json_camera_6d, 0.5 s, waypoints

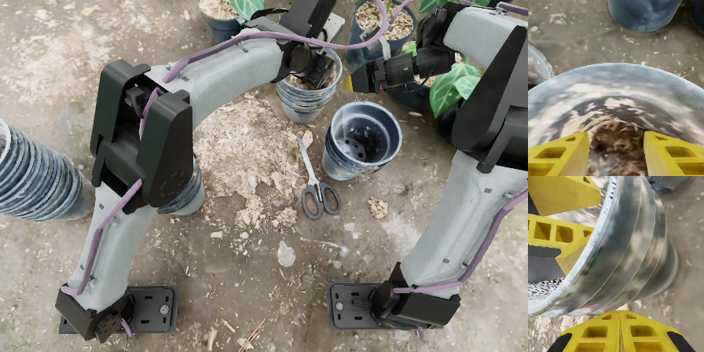R 192 -210 594, -81 6 58, 53 -34 78, 0. L 115 -253 598, 41 -25 88, 80 57 -21, 36. Camera 607, 0 -36 -93
{"right": {"position": [0.192, -0.210, 0.594], "rotation": [-0.247, -0.939, -0.239, 0.533, -0.337, 0.776], "gripper": 0.000}, "left": {"position": [0.115, -0.253, 0.598], "rotation": [0.444, -0.786, -0.431, 0.795, 0.567, -0.215], "gripper": 0.036}}

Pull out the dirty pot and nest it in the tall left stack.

{"right": {"position": [0.182, -0.212, 0.590], "rotation": [-0.239, -0.940, -0.243, 0.539, -0.337, 0.772], "gripper": 0.000}, "left": {"position": [0.116, -0.254, 0.596], "rotation": [0.439, -0.785, -0.438, 0.796, 0.565, -0.216], "gripper": 0.076}}
